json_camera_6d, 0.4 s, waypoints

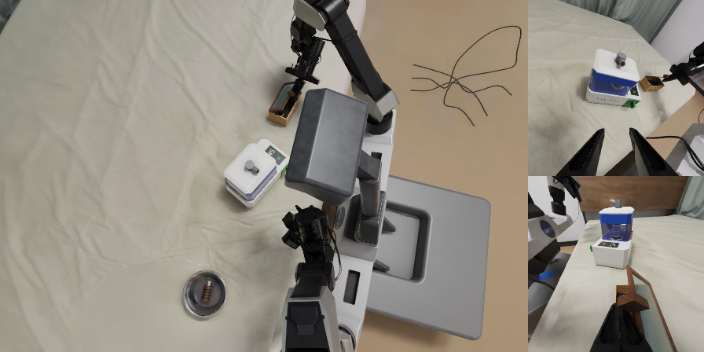R 106 -275 1067, -33 85 41, -90 -42 14, 0. L 82 102 844, -23 -37 90, 63 -76 -16, 30. Camera 1051, 0 -29 -96
{"right": {"position": [0.106, -0.275, 1.067], "rotation": [-0.287, 0.323, -0.902, -0.898, -0.418, 0.136], "gripper": 0.000}, "left": {"position": [0.082, 0.102, 0.844], "rotation": [-0.744, -0.528, -0.409, 0.627, -0.763, -0.158], "gripper": 0.030}}

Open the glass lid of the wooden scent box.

{"right": {"position": [0.051, -0.305, 1.053], "rotation": [-0.282, 0.323, -0.903, -0.898, -0.420, 0.130], "gripper": 0.000}, "left": {"position": [0.082, 0.102, 0.844], "rotation": [-0.744, -0.528, -0.410, 0.628, -0.762, -0.158], "gripper": 0.030}}
